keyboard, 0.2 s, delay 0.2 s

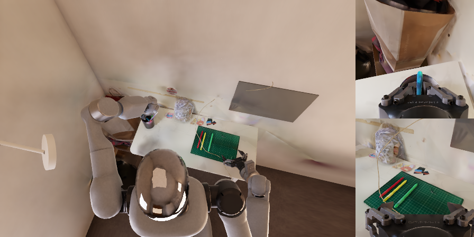R 286 1168 430, -24 58 78, 96 1 29, 102. L -258 1232 722, -26 92 30, 46 -15 88, 15. Camera 1330, -2 87 49, 100 2 0

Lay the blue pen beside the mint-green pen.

L> f1 x15
